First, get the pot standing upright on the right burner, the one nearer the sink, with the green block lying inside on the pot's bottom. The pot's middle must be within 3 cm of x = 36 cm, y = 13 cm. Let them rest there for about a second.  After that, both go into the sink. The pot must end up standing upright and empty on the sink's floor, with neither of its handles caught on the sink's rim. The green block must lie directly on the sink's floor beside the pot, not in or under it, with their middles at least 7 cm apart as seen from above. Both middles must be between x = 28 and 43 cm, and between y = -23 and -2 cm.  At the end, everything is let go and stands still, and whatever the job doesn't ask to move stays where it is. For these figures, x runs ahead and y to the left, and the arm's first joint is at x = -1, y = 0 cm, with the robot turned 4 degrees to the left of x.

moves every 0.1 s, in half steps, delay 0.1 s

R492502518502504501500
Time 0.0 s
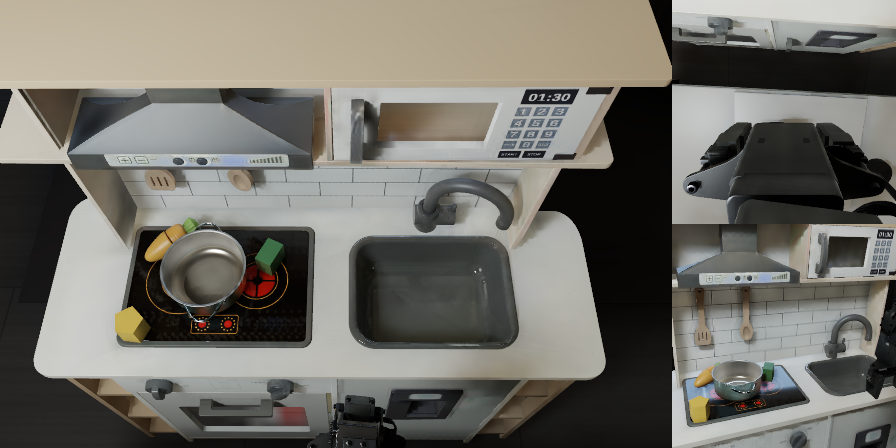C561 R501683275501600510400501495051

R484502539507506499500
R479506556505508498500
R474508567505508498500
R473506571508508497500
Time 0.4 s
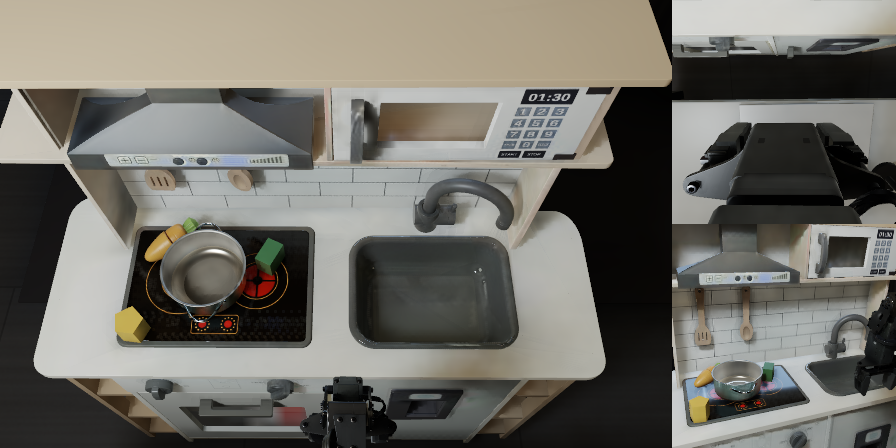C561 R498685282501599510400501502051

R471506570508508497500
R471506568507508499500
R473506569507510499500
R473506571508510497500
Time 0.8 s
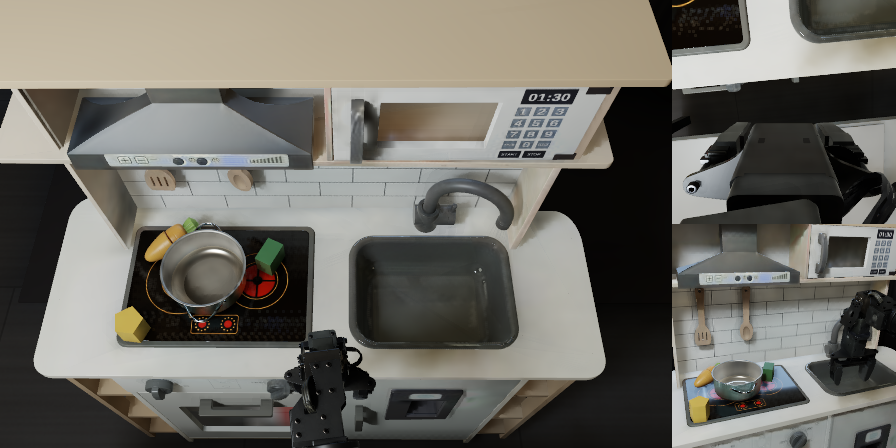C561 R494687295503599513401502511051

R473506571508510497500
R471506570508510497500
R473506571508510497500
R471508570507510499500
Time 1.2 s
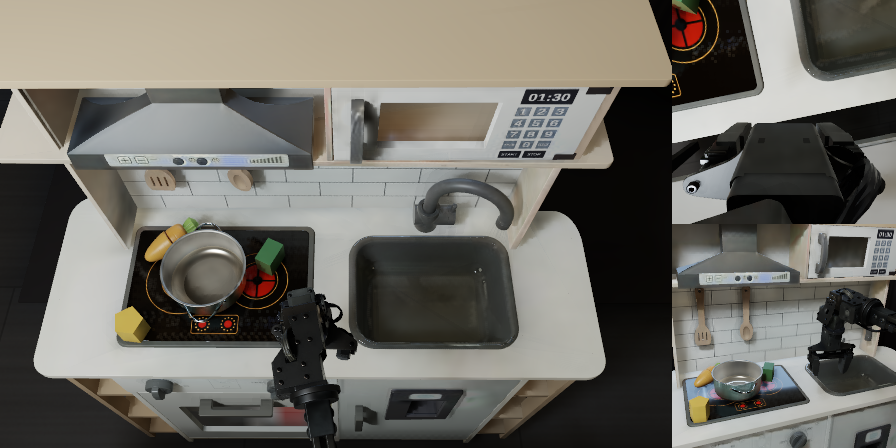C561 R490689309506599516402503521051

R471508570507510499500
R470506572510510498500
R468506571510510498500
R469506569507510499500
